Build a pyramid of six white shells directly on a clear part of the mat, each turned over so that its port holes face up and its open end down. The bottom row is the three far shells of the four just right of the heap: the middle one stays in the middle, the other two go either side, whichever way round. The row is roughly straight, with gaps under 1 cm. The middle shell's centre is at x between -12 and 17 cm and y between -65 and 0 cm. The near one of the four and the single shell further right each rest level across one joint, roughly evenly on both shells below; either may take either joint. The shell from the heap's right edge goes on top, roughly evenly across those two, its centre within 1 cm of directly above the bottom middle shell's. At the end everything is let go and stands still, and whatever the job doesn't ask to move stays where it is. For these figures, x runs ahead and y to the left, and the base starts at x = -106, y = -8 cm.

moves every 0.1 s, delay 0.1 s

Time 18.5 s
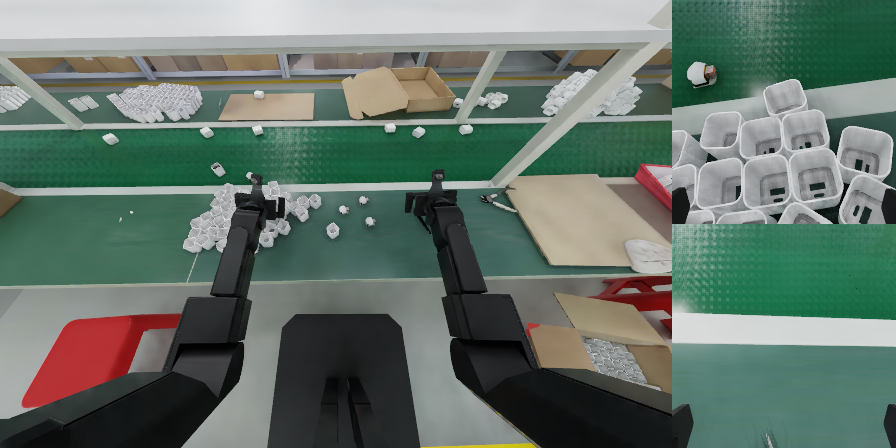C560 R572626353509552585599488497099e578606235 L438628352493553585599516498099e430606234

B520497500
B515497500
B510497500
B505498500
hold
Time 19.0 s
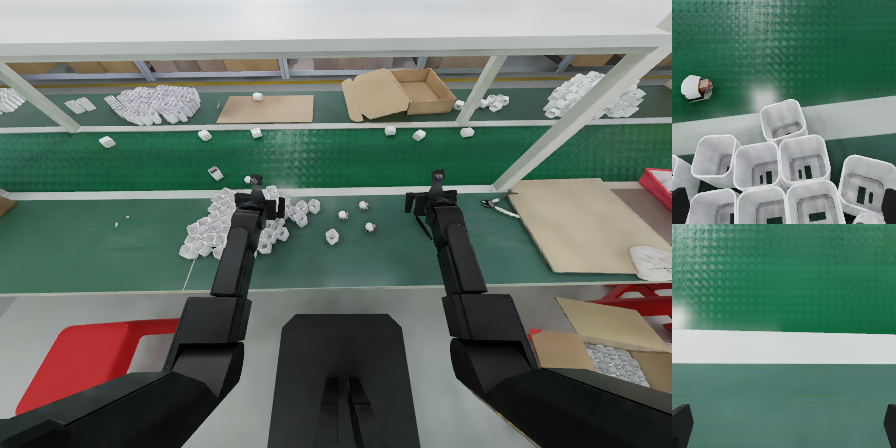C560 R572630355510552585599488496099e578610236 L438632354493553585599516498099e429610236

hold
hold
R499496495501496500495 L502482499499505502495
R498493491502493500495 L504465498498510504495
R492490484503485502490 L512445493494518506490
R484482483505478504490 L524440487488526507490
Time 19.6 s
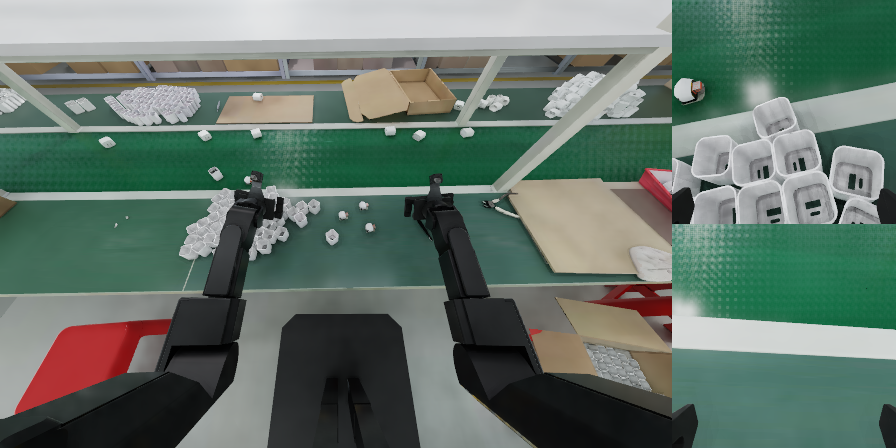C560 R572630354500552585599490506092e584608236 L443627353500561580597518486093e429607239

R472478479507471506490 L533440484486530507490
R458479476508465509490 L535449480482530507490
R450481473508462510490 L532465476480529507490
R446484472507462511490 L528476475480528507490
R446488474506463511490 L517488480486518503490e465466529
